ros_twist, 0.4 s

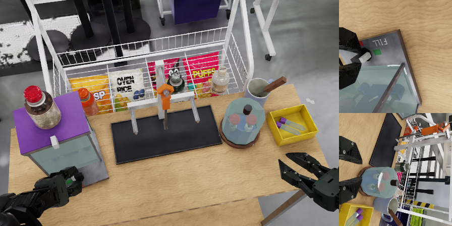R 412 -274 260, 79 38 -49, 43 -90 0, 26. L 511 296 109, 50 -31 -81, 86 7 51, 18. Camera 152 77 1088, 47 -8 -88, -17 -99 0

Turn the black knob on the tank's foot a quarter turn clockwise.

right_twist: {linear: {x: 0.000, y: 0.000, z: 0.000}, angular: {x: 0.00, y: 0.00, z: 0.00}}
right_gripper: {position: 0.026}
left_twist: {linear: {x: 0.001, y: -0.001, z: 0.001}, angular: {x: 0.01, y: -0.01, z: 0.00}}
left_gripper: {position: 0.033}
